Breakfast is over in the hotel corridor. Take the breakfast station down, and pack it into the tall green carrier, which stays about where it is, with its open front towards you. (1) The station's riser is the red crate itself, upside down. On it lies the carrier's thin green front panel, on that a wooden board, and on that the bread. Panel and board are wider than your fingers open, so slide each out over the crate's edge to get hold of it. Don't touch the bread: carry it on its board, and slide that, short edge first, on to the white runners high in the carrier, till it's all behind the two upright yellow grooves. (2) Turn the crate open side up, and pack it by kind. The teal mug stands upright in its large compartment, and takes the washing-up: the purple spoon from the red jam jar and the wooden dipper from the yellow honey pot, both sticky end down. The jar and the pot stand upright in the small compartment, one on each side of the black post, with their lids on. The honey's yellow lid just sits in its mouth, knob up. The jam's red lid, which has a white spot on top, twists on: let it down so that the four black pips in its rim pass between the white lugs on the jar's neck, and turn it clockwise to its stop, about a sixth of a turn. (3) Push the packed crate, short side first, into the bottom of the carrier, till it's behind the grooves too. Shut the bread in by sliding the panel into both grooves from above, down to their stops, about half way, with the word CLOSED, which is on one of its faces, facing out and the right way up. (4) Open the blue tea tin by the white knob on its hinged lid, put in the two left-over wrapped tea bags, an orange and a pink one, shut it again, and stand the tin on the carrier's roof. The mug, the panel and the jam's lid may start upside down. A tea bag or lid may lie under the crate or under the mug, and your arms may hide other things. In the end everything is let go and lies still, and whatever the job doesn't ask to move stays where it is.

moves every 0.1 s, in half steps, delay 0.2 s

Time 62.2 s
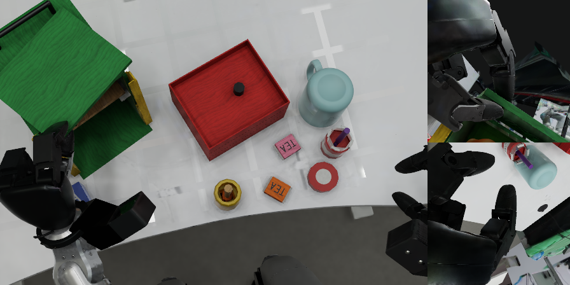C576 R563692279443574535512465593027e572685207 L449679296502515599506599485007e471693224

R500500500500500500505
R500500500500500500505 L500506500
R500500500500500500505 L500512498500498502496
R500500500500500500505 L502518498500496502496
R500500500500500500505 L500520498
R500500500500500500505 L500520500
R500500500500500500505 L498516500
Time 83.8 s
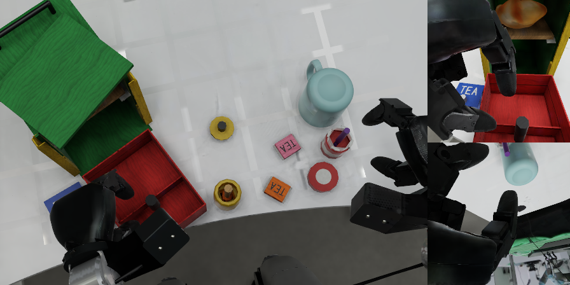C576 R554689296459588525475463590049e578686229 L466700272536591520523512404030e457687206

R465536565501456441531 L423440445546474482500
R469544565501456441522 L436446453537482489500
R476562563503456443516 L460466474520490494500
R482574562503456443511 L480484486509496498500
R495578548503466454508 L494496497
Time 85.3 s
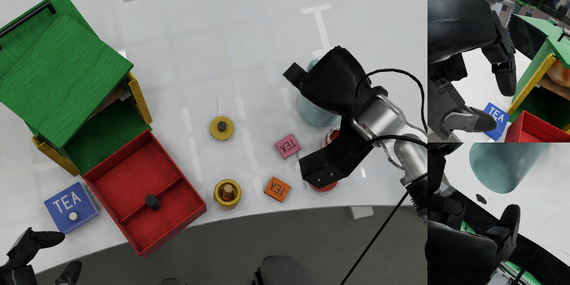C576 R544707319515597520416502554088e575675259 L448689258540572557548536420030e467682184

R502496502502500500505
R500498500500500500505
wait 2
R505514505500502500500
R507526507
R509530506500504500500
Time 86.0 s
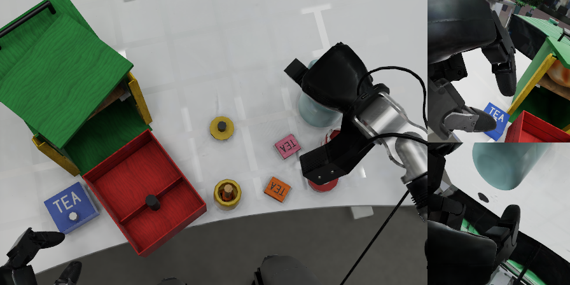C576 R544706319515597521416501555088e575675260 L448689258540572557548536420030e467682184

R504530503
R502526502
R502528500
R500524500
R498518500
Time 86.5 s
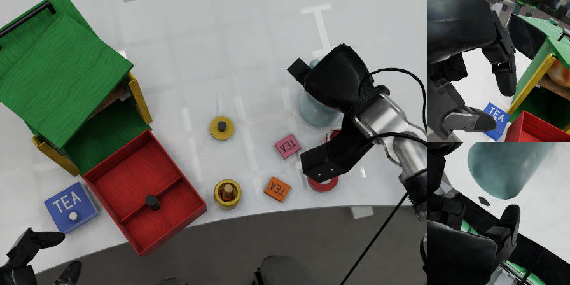C576 R546711321515597521418500557088e573676260 L448689258540572557548536420030e467682184

R498518502
R498518502
R498520500
R498516498498498500460
R498510498498498500460
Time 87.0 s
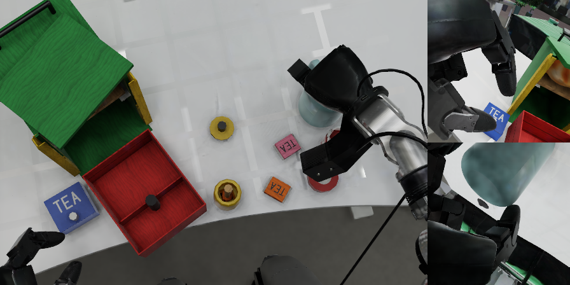C576 R546714322515597521418500557088e572676260 L448689258540572557548536420030e467682184

R496506497498498500460
R496506497498498500460
R494506497498498500460
R496506497498500500460
R497506495
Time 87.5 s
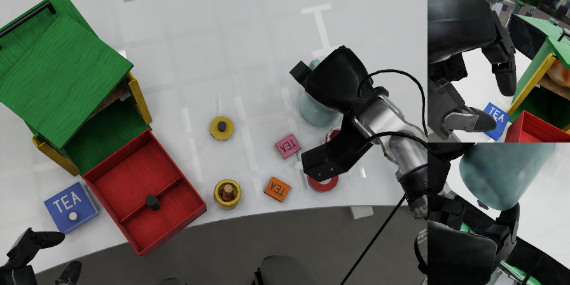C576 R547715322515596522418500557075e572676261 L448689258540572557548536420030e467682184

R497504495
R497504495
R499504496
R499504496
R501504496
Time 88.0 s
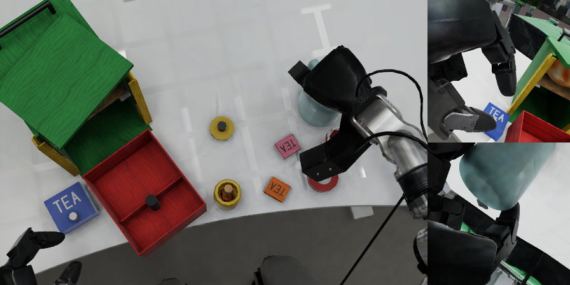C576 R546715322515596522418500557075e572676261 L448689258540572557548536420030e467682184

R501504496
R501504496
R500504498
R500504498
R500504498
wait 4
R500480498
R500460498
R498432498500498500490 L521496518501506486500
R497406507507498503490 L544490535501510472500
R476386497523482508490 L568490552502520447515
R454378485536466515490 L577494557501526433515
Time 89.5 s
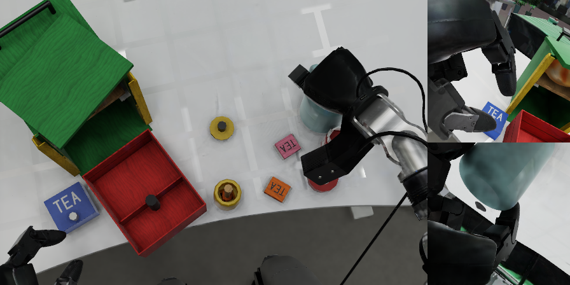C576 R546711320517597517417505556075e574675260 L450688259544570556548535419030e466683186

R437380468540452524490 L576498559500530425529
R427388458539444530490 L573502557497530422525
R425394447526446544490 L569502554497532422536
R423398443515450552490 L570502552498532424529
R430402440496466562490 L568500550498534424533e509516561
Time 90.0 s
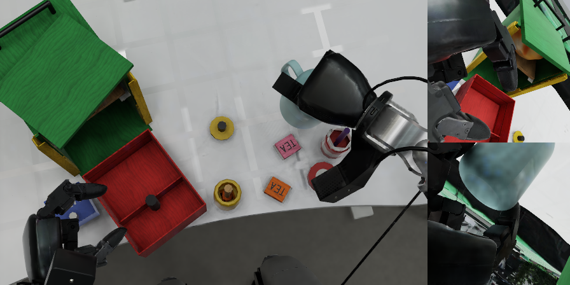C576 R536693313497593535405486529075e579672257 L463686272580538547544516412052e464690200

R436404441485478566490 L568498550500534425526e513512561
R438402439477492567490 L570494548500534423522
R442400440474502562490 L572488548502534423515
R452410450482506541490 L577482543504534425511
R462424462491508525490 L582476540506534426508
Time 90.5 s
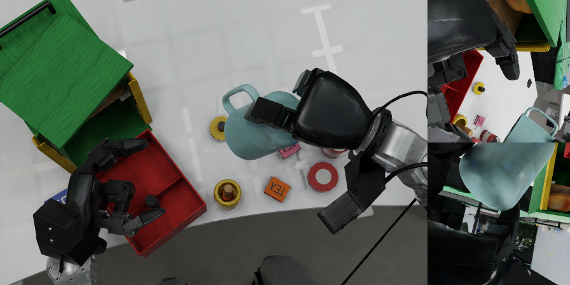C576 R521678300452585522416448515075e580675255 L475686284595488528527496404082e468693214

R481452482498506510490 L578470529506530438506
R493470495503504507490 L572466520505526450505
R501484504 L549472507503518472505
R501484504506504503490 L532482502503512486500
R501484504506504503490 L520486500503510494500
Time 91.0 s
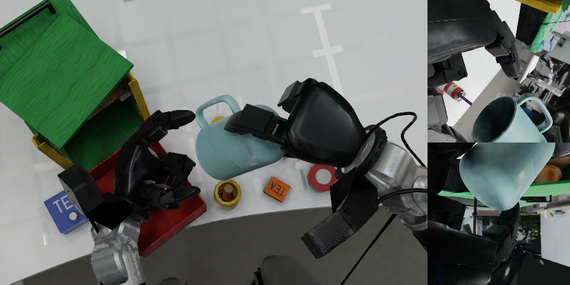C576 R515669293441579516424439521075e577678254 L487683291583446512508490401087e476694224

R501484504506502503490 L518486501505508497500
R501488504 L518486501505508497500
R501492504 L518486501505508497500
R501498504 L514490501504506499500
L508494500
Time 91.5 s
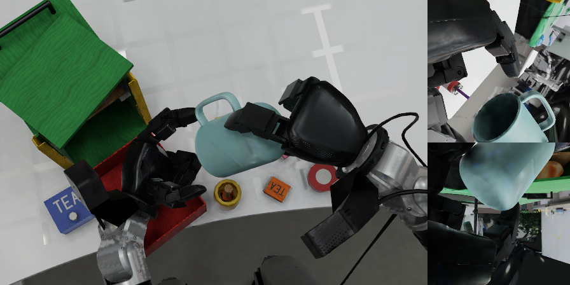C576 R515667293440578518425438521075e577678255 L489682292582443510505490401088e477694225

L504498501
hold
hold
hold
hold
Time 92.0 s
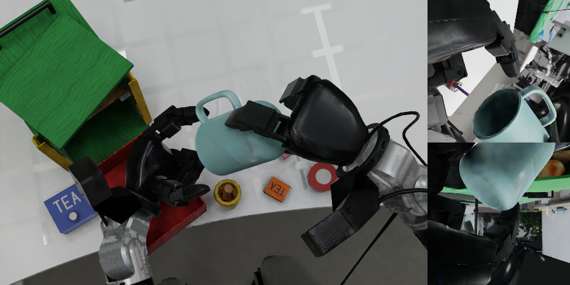C576 R515667293440578519425437521075e577677255 L490681292582443508503491400088e477694225

L512490500502498498500
Re500500500 L512490500e505500497
Re500500500 L510492500e495500495
L515490499502496500500
Re500500500 L513490498e499502494
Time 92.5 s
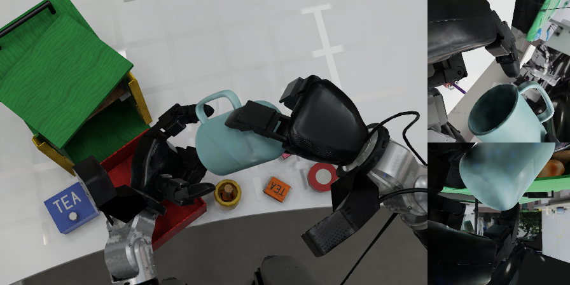C576 R515667294440578519425437521075e577677255 L492680292581442507503493400088e478694225

L518486499
Re500500500 L512490500e496500499
L516488501
L518488499
Re500500500 L512492500e500500500
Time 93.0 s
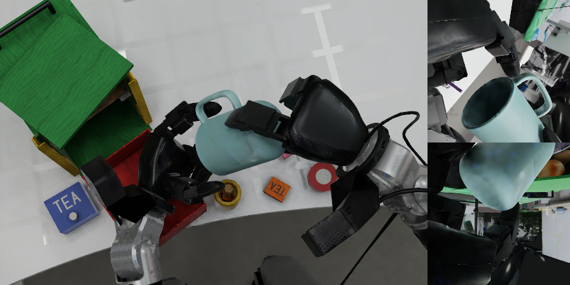C576 R515667294440578519425437521075e577677255 L495678292581442508505494400088e478694225

L512494500
L508496500498500500460
L504498501500500500460
L502500498500500500460
L500500498500500500460
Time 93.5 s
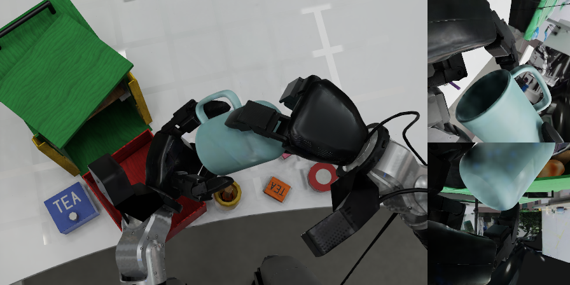C576 R515667294440578519425437521075e577677255 L498676292581442508505494400079e478694225

L500500498500500500460
L500500498500500500460
hold
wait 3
R500500500500502500523
R500500500500502500523
